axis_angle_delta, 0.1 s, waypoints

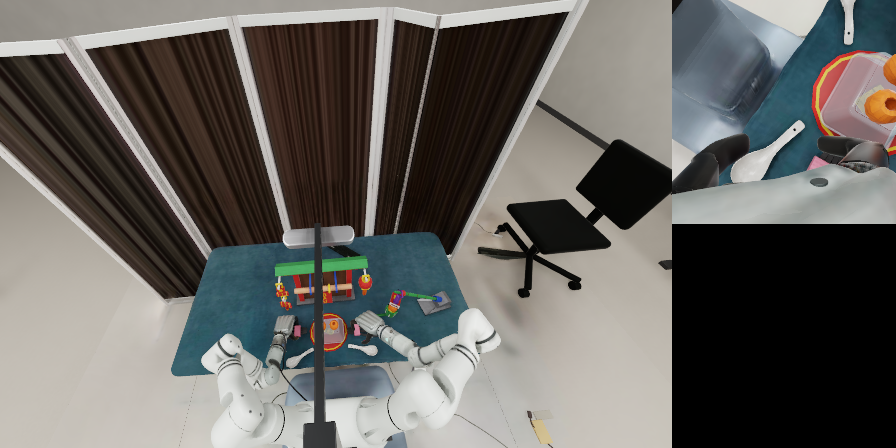R 299 -105 144, -26 43 -86, 86 51 0, 54, tips 0 94 122, -9 138 139, -14 82 80, -29 82 69, -48 84 66. L 383 172 33, 0 -49 -87, 100 1 0, 49, tips -3 90 119, 13 131 140, 14 82 76, 29 81 63, 47 85 58. Camera -106 -20 1255, 69 -2 -73, -7 -100 -4

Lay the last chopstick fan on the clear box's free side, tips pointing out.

right position: 0.0 0.0 0.0; rotation: 0.17 0.57 0.80 0.4; gripper: 6.0; thumb: 0.0 0.2 -0.2; index: 0.0 -0.2 0.0
left position: 0.0 -0.4 -0.7; rotation: -0.91 0.05 -0.41 0.1; gripper: 0.0; thumb: 0.0 0.0 0.0; index: 0.0 0.0 0.0; middle: 0.0 0.0 0.0
